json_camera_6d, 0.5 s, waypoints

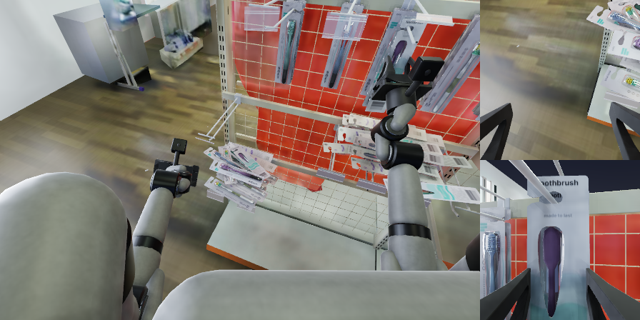R 381 -238 572, 13 -95 28, 99 10 -11, 46. L -209 37 812, -11 -8 99, 98 17 13, 89. Base. Camera 1305, 0 -69 -72
{"right": {"position": [0.381, -0.238, 0.572], "rotation": [-0.072, -0.289, -0.955, 0.989, 0.100, -0.105], "gripper": 0.046}, "left": {"position": [-0.209, 0.037, 0.812], "rotation": [0.177, -0.982, -0.063, 0.978, 0.168, 0.126], "gripper": 0.089}, "base": [0.000, 0.000, 0.000]}

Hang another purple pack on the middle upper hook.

{"right": {"position": [0.383, -0.238, 0.571], "rotation": [-0.075, -0.288, -0.955, 0.988, 0.105, -0.109], "gripper": 0.063}, "left": {"position": [-0.209, 0.037, 0.812], "rotation": [0.176, -0.982, -0.062, 0.978, 0.167, 0.126], "gripper": 0.089}, "base": [0.000, 0.000, 0.000]}
